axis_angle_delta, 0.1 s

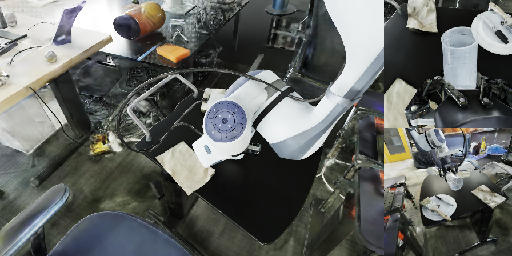R 508 118 34, 6 -59 -81, -100 -10 -1, 73. Camera 406 595 566, 33 -65 -69, -90 -44 -2

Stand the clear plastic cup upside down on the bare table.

position: -1.6 1.0 3.3; rotation: 0.94 0.17 0.30 14.8; gripper: 3.3
